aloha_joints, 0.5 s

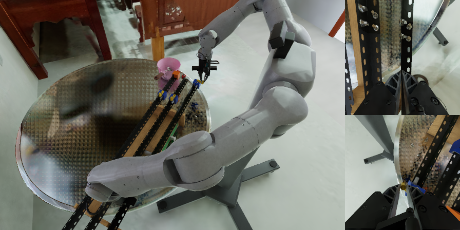R joints 32 -37 -66 -106 27 2 48, 332 -247 142, -8 17 -98, 91 42 0, 11. L joints -11 -31 61 -55 -32 -18 -55, 389 527 103, -1 -6 -100, -100 -2 1, 2. Camera 120 640 940, 26 -56 -78, -91 -42 0
[-0.198, -0.545, 1.061, -0.952, -0.555, -0.315, -0.961, 0.02, 0.562, -0.639, -1.145, -1.844, 0.477, 0.029, 0.833, 0.13]

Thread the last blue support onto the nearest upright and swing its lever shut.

[-0.198, -0.545, 1.061, -0.952, -0.555, -0.315, -0.959, 0.00, 0.461, -0.800, -1.004, -1.897, 0.625, 0.209, 0.746, 0.00]
